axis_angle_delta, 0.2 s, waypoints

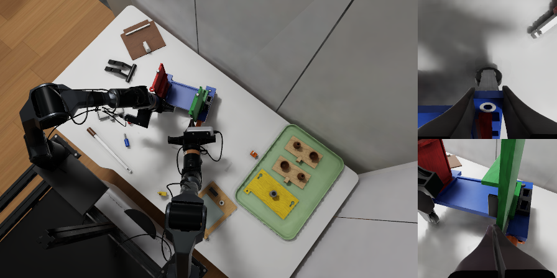R 393 1 93, 68 60 -42, 66 -75 -1, 0. L 371 154 60, 23 8 -97, -36 93 -1, 30. Camera 204 -239 1191, 16 14 -98, 64 -77 0

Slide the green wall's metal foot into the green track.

right position: 0.2 0.0 -0.2; rotation: -0.72 0.67 -0.16 0.3
left position: 0.0 0.0 0.0; gripper: 0.0
